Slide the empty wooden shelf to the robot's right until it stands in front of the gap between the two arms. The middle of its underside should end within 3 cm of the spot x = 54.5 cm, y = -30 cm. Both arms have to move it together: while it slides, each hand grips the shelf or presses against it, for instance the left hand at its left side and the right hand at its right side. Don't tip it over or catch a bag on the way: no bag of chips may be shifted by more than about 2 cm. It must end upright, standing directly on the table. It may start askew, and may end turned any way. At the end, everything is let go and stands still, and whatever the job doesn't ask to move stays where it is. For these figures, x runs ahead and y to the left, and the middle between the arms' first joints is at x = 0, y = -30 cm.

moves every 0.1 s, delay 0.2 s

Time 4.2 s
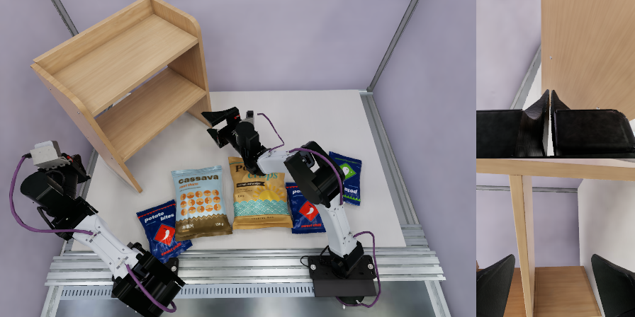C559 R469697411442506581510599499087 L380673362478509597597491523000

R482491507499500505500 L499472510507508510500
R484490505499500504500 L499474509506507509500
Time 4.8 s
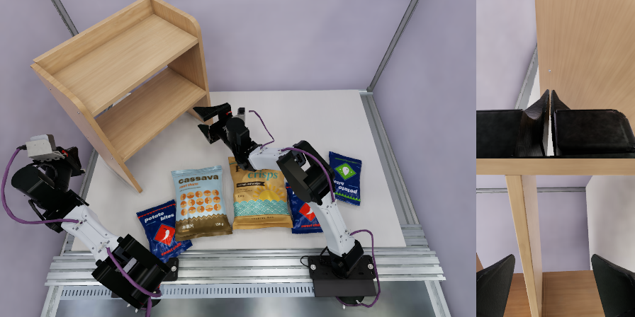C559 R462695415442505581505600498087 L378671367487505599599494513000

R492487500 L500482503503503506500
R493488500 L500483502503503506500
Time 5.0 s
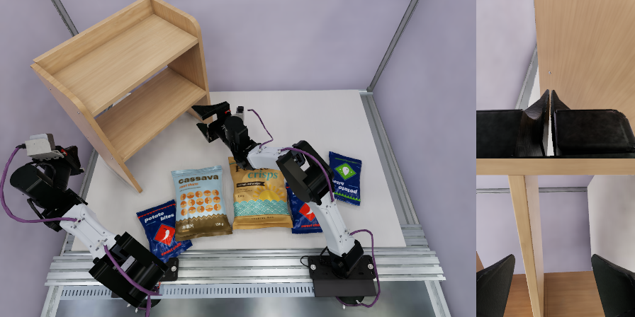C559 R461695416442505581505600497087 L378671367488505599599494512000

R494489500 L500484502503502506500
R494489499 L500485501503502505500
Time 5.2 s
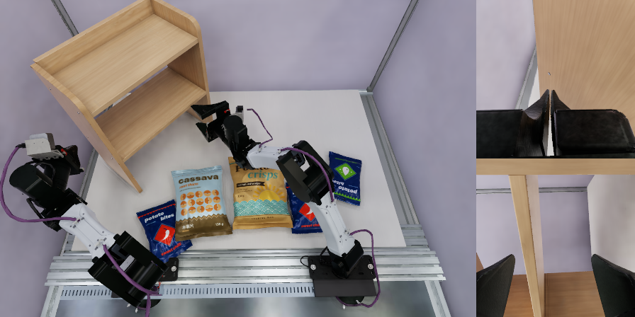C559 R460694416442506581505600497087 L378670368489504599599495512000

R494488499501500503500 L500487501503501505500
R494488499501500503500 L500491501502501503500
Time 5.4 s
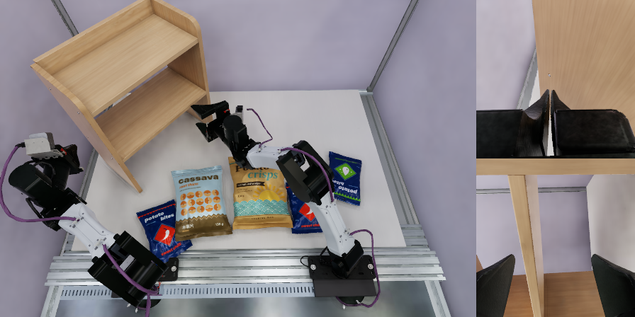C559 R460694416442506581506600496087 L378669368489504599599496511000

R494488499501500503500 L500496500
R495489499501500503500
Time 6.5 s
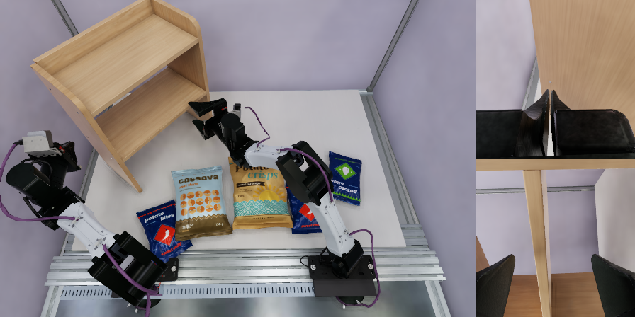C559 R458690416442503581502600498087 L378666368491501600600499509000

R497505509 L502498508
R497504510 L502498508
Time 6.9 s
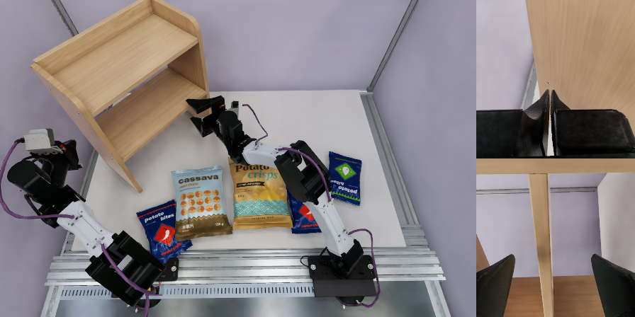C559 R456689418442502581501600498087 L378666370492501600600499508000

R498504510 L501498508
R498504510 L501498508
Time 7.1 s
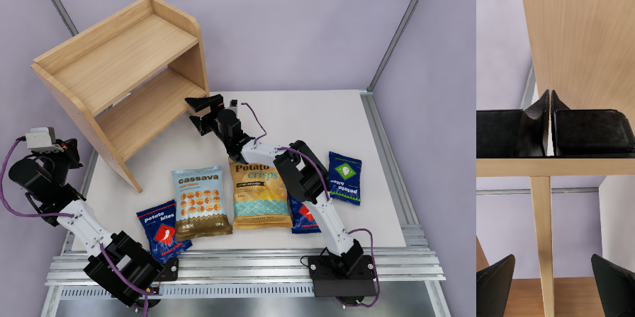C559 R455689419442502581501600498087 L379666371492502600600499508000

R498504509 L501498508
R498504509 L501497508
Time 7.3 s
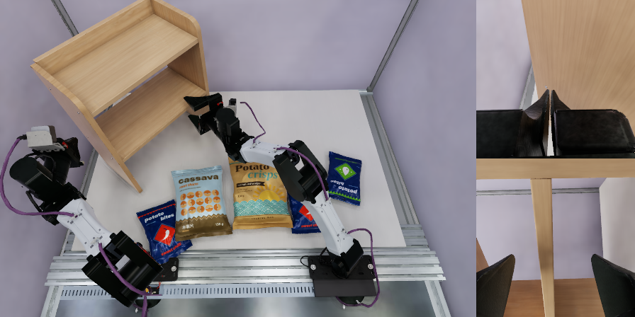C559 R454688420442502581501600498087 L379666372492502600600499508000

R498504509 L501497508
R497503510 L501497508
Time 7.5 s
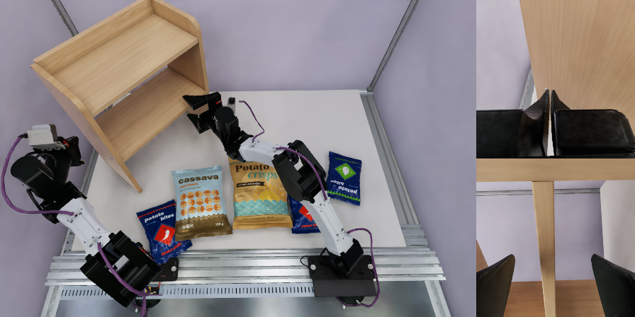C559 R453688421442502581501600498087 L379666373492502600600499508000

R498504510 L501497508
R498504510 L501497508500499501500
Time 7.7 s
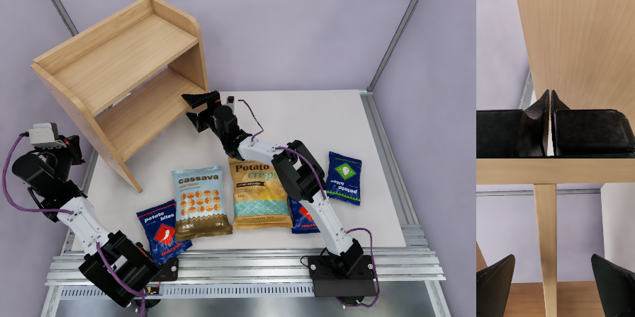C559 R452688422442502581501600498087 L380666374492502600600499508000

R499504510 L502497508
R499504511 L502497508
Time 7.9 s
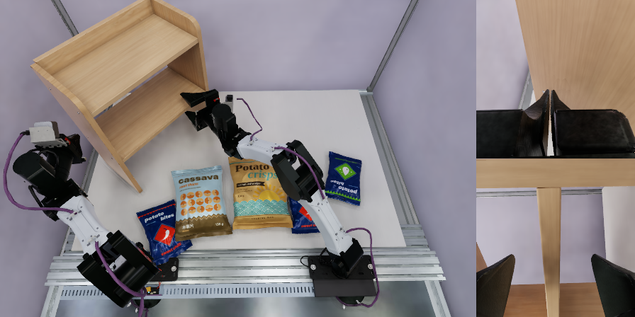C559 R451687423442502581501600498087 L380666375492502600600499508000

R499504511499501498500 L502499507
R499504511499501498481 L501499507
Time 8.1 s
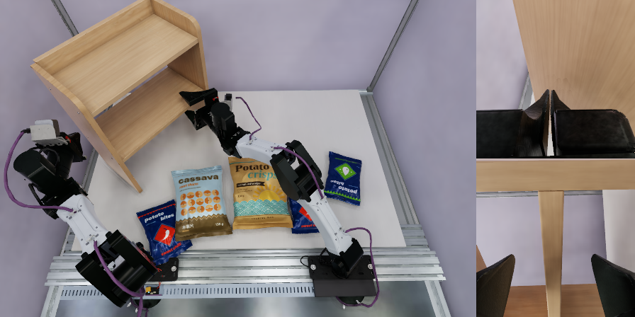C559 R451687424442502581501600498087 L380666376492502600600499508000

R500505511499501498481 L501498508
R500505511499500498487 L501498508
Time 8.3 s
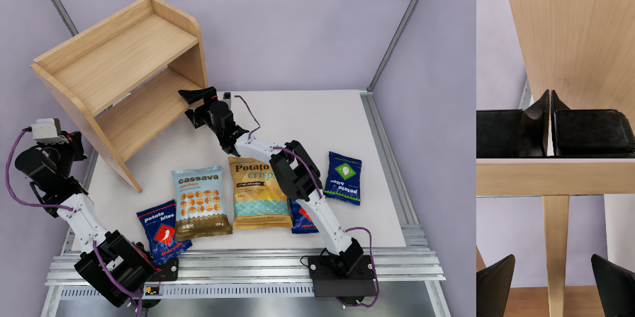C559 R450686425442502581501600499085 L381666377492502600600499508000

R501506509499500498460 L501498506
R503506507499500498460 L500499504
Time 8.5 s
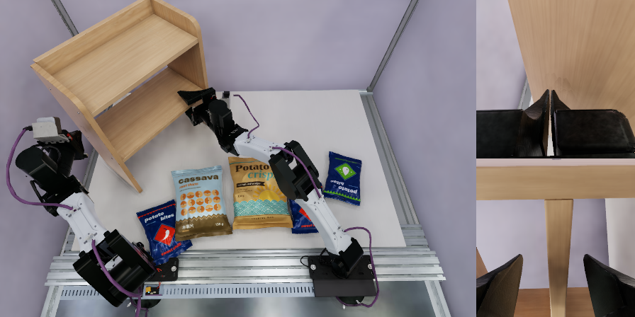C559 R449686426442502581501600499069 L381666377492502600600499508000

R504507506498500498460 L500498502
R505506505499500498469 L500498502
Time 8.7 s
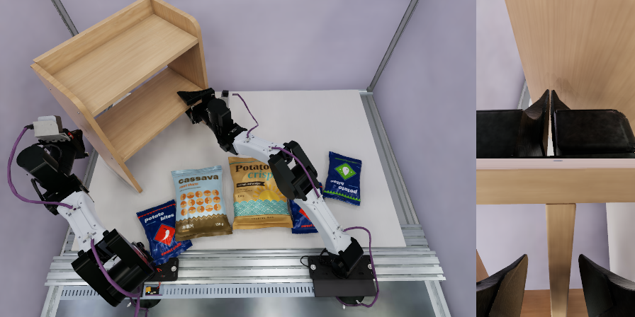C559 R448686427442502581501600499044 L381666378492502600600499508000

R505505505499500499474 L501498502
R505503505500500499485 L501498502
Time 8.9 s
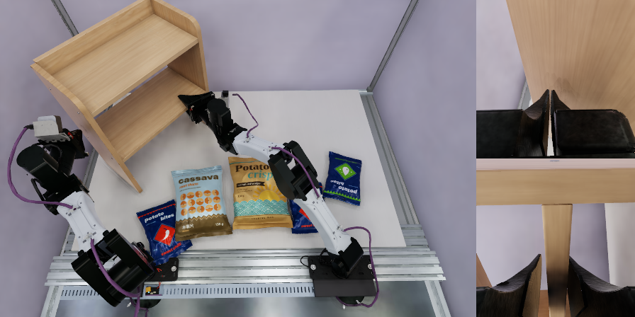C559 R448686427442503581502600498021 L381666378492503600600499508000

R505503505500500499485 L501498502
R500500500500500500485 L500500500500500500500
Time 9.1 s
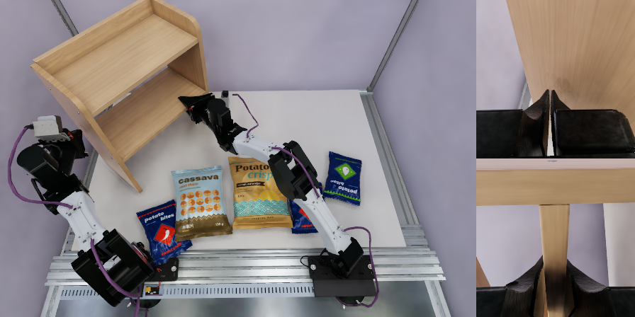C559 R448687427442503581502600498015 L381666378492503600600499508000

L500500500
hold
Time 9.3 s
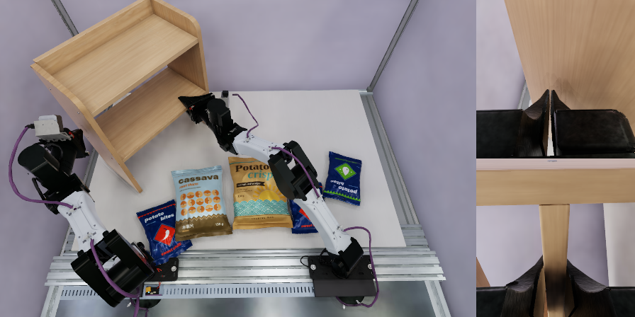C559 R448687427442503581502600498015 L381666379491503600600499509000

hold
R502495501 L507500508
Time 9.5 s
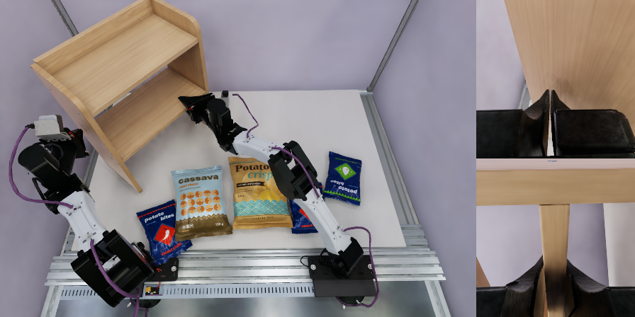C559 R448687427442503581502600498015 L381666379491503600600499509000

R503489501500501499490 L514500516
R505483500500502499490 L514500518500503500500
R507477499500503499490 L510500515500505500500
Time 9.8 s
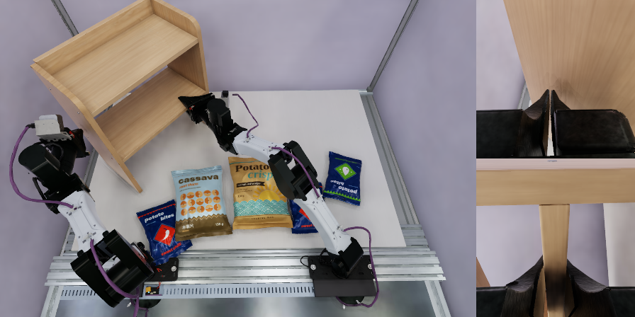C559 R448687427442503581502600498015 L381666379491503600600500509000

R512472498500505499490 L514500515500510499500
R516468497500507499490 L519500516501513499500
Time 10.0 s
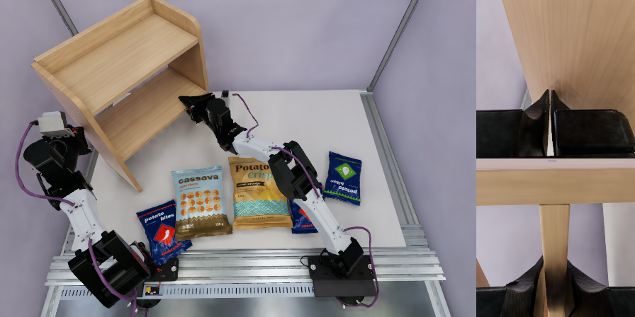C559 R448687427442504582503600497015 L381666381487503599599501513000

R523468497500509499490 L524499519501517498500
R528469496500511500490 L528499521501520498500
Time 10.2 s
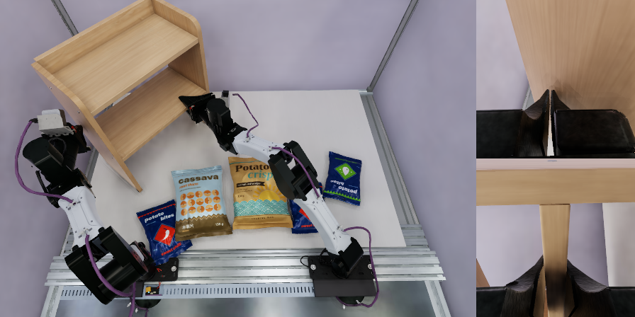C559 R448687428443504582503600497016 L380666383487503599599501513000

R532469494501513500490 L532499523501522498500
R533468494502514501490 L535499522501523498500
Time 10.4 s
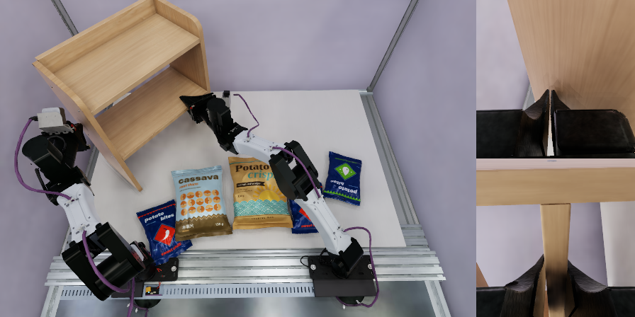C559 R450687427445506583504600496016 L379666385489503599599501511000

R533468494503514501490 L537498522501524498500
R533468494503514501490 L538498521501525498500
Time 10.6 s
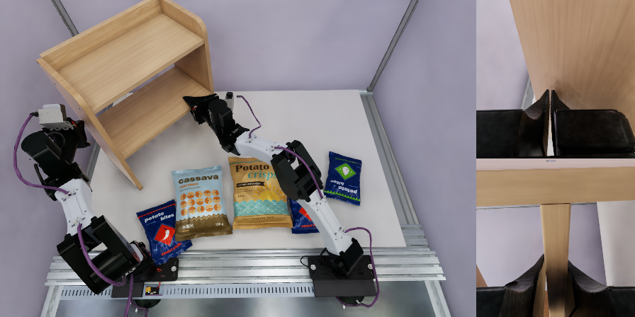C559 R453687427449507585504600495016 L380666388493504600600501507000

R533467493503514501490 L540498521501525498500
R533467493503514501490 L541498521501525498500
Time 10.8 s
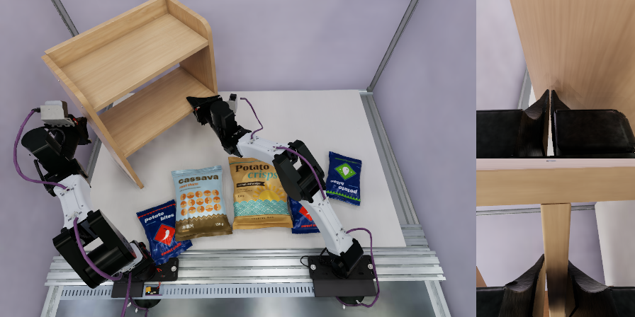C559 R456687426452507588504600494016 L381666391499504600600501501000

R534467493503515501490 L543497520501525498500
R534467492504515501490 L545497520501526498500
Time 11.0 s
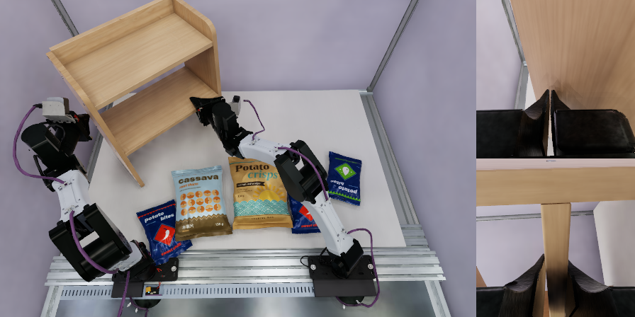C559 R459687426457507590504600494016 L382667394504504600600501496000

R535467492504515500490 L546497519501526498500
R535467491504515500490 L548498519501527498500
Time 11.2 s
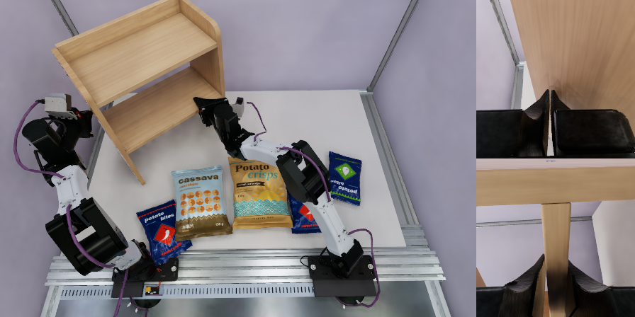C559 R462687425461507592504600494017 L384666398510504599600501490000

R535466491504515500490 L549498518501527498500
R535467491504515500490 L551498517500527497500
